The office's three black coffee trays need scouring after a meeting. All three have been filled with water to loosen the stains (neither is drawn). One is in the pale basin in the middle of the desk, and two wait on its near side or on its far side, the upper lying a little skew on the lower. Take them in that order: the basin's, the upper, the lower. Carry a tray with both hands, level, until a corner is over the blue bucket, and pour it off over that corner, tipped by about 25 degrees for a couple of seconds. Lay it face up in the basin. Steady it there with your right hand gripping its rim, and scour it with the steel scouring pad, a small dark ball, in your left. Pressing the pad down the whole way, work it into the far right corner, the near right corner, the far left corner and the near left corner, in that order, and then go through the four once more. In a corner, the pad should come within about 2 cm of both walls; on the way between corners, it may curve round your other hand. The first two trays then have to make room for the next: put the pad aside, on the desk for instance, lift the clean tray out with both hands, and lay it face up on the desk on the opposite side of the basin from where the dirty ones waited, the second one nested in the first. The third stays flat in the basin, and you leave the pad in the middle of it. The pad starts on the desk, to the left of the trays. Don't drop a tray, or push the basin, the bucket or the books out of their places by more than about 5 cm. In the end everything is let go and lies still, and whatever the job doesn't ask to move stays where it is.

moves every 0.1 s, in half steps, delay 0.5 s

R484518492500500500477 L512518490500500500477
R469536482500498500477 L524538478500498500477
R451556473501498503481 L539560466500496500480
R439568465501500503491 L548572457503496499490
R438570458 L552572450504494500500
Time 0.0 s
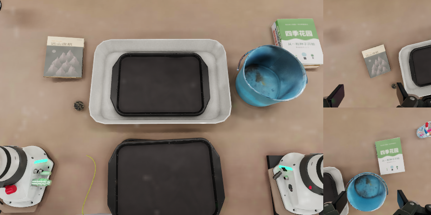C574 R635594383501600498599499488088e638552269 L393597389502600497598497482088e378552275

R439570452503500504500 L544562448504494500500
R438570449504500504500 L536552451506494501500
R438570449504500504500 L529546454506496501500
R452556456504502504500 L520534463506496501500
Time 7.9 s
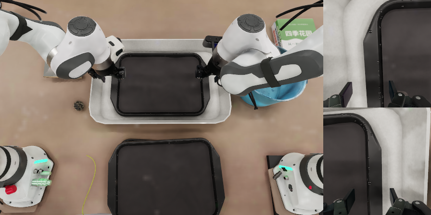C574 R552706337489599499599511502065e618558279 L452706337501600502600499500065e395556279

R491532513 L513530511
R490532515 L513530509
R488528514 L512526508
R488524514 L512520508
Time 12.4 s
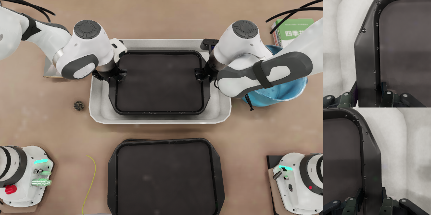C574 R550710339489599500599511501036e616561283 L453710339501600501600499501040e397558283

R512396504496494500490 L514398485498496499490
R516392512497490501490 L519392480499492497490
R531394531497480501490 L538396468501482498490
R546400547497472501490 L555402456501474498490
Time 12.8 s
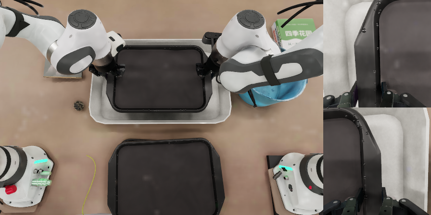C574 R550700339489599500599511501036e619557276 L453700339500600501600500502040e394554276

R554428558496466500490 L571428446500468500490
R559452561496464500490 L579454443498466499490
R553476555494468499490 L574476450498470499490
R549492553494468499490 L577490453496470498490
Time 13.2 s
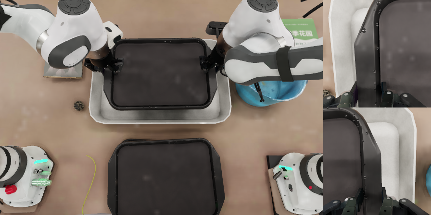C574 R551686339489599500599511504036e623552266 L454686336501600500600499504040e390550266

R549500553494468499490 L580496455496470500490
R548504553494470499490 L578500460496472500490
R549508553494470499490 L586504462496472500490
R551510554494470499490 L589506464496472500490
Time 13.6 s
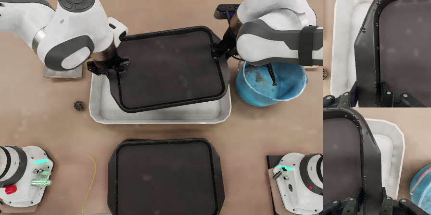C574 R558675346489599500598511519036e627550260 L463674328501600502598499519040e387548257

R549510553494472499490 L587506469496472500490
R551510554496472500490 L592506472497474501490
R550508556496472500490 L596506474497474501490
R549508553496472500490 L596508474498474504490
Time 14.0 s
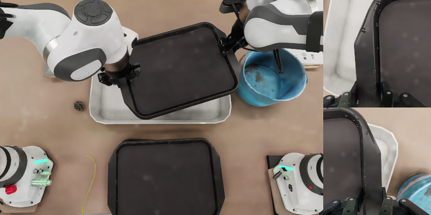C574 R565673350490599498594510533036e628551262 L473673319501600502595498533040e389549256

R550508552496472500490 L597504475498474504490
R550506552497472501490 L600502474497474505490
R546506547497476501490 L589500482497478505490
R541502543498480508490 L581478489498480513490
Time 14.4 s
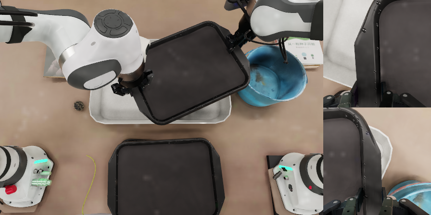C574 R571673355490599496589511544036e628551264 L484673312502600502589498545040e393550259

R536500540498482517490 L572458493499484520490
R529500537498486517490 L558458500499486520490
R528496534499488520490 L554448504500490522490
R527494531500490522490 L553440506498490526490
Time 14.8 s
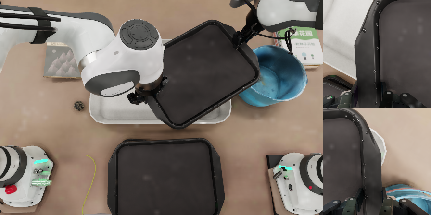C574 R577673359490599494583511555036e629551266 L496672306501600502583498555039e398552262

R524494528500492518490 L545454509498494521490
R528492525501494521490 L547450510499494524490
R529490523502494523490 L548446511500494527490
R527490522503496526490 L548440511499496529490
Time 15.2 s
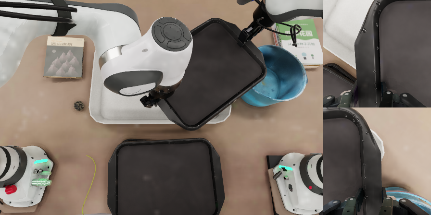C574 R580672361484598493578517561036e630551267 L504665302494600502579504561039e403554266

R530488520503496526490 L553442511499496529490
R530492520505498518490 L546468511498496521490
R530494520505498516490 L543476512499496520490
R527494518505498516490 L539480512497496519490
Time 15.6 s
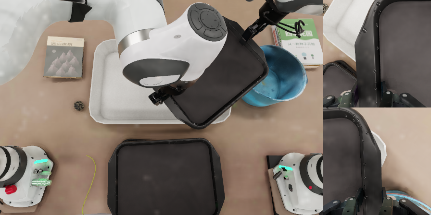C574 R581671362474596492574526563036e631551267 L507655302483598502576512563039e409557269

R522496518505498513490 L534484512498498517490
R524494519505498512490 L532488512499498515490
R524494519505498512490 L531492513497498514490
R522496518506500510490 L529496514498498513490
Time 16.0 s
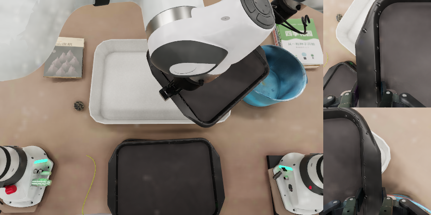C574 R582669363463592491569534563036e632551267 L512644301472596503574520564038e417563272

R522496518505500507490 L525502512499498511490
R522498520505500507490 L524504514499498511490
R520496519505500507490 L522504513499498511490
R518496518505500507490 L522504513499498511490
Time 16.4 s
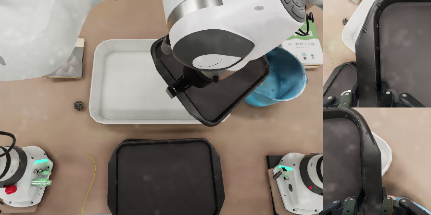C574 R583669363457590491567539564036e633551267 L514639301466594502573525564038e423568273

R520498519505500507490 L522506515499498511490
R520498519504500504490 L519512516498498508490
R520500519 L514518516499500506490
R518500518 L512522517
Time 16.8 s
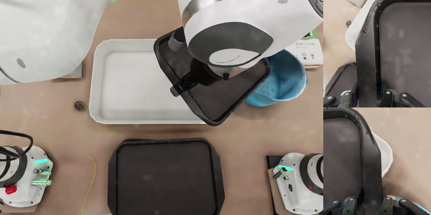C574 R584668363453588491565541564036e634551267 L516636301462592502571528564038e430574274

R514500516 L506522514
R511500514 L503522513
R507500512 L501520512
R504500511 L500520509499500506490
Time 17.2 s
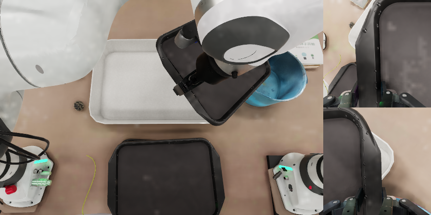C574 R584668363451587491564543564036e634551267 L518633301459591502570530565038e435579273

R500500509 L496518507499500506490
R497500505 L494516504
R496500504 L494512504
R495498502 L496504503
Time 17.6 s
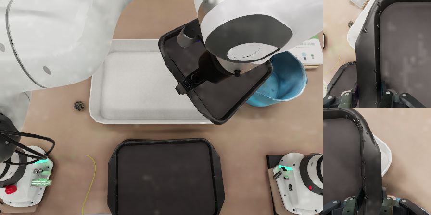C574 R586668364451587491564543564036e634551267 L519633302460592502570530565038e436581274

R495498502
R495496502
R495496502
R496498500
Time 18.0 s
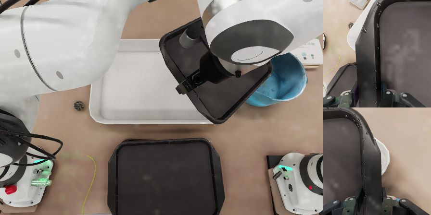C574 R587668365451587493564542565035e634551267 L520636302457590502569531565039e439584273

R496498500
R496500498
R496500498
R495500497
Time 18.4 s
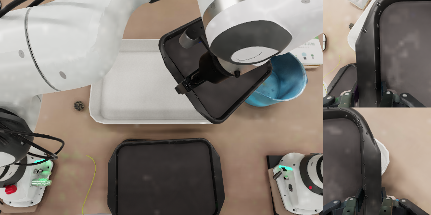C574 R587668365451587493564542565035e634551267 L519636303457590501569532565039e439585274

R496500498
R496500498
R496500498
R497500496
R497500496
R497502496
R497502496
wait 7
L504502502
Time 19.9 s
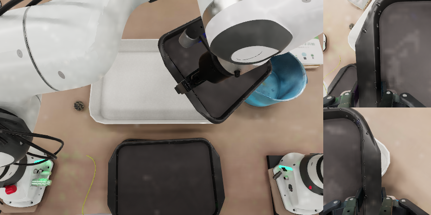C574 R586668365450586492563542565035e634551268 L519636303457590502569532565039e439584274

L504502502
L504502502
L504502500
L504502500
L504502500
L504502500
L504502500
L504502500
L504502500
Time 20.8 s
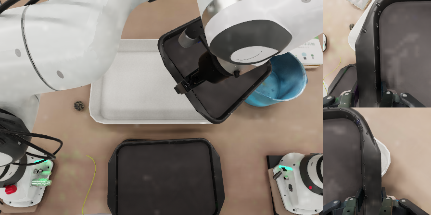C574 R586668365450586492563542565035e634551268 L519636303457590502569532565039e438583274

L502508501500500496490
R500502500500500496490 L497514501501500494490
R498502499501500494490 L493520501500500491490
R496502498500500491490 L489524499500498491490
R492502498501500489490 L482530500501498489490
R487502498500500487490 L476536499501498489490
R484504496499500484490 L471544499503498486490
R481504497500500482490 L467550499502498483490
R479504498500500478490 L462558499503500481490
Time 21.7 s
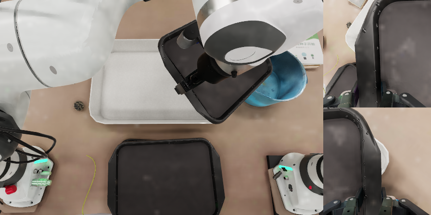C574 R587668365452587492564541565035e634551268 L519638303460591501570530564039e435580274

R476506499501502476490 L459564502502500479490
R474508498500502473490 L456572503503500477490
R475508497500502473490 L454578506502502474490
R473510496499504470490 L451584509502504474490
